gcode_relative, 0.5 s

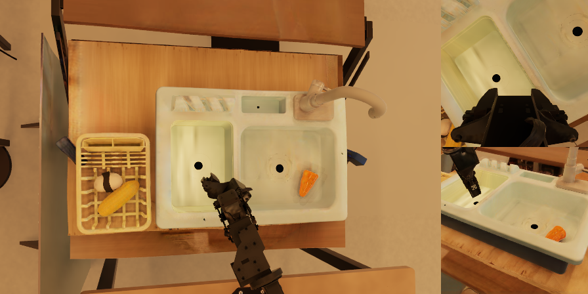R 297 102 109, 29 -4 -96, -51 -85 -12, 45. Camera 342 260 796, 4 -22 -97, 2 -98 22

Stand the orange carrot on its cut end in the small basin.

G91 G1 X5.3 Y-60.2 Z3.1 A-6.0 B-5.9 C2.3 S45.7
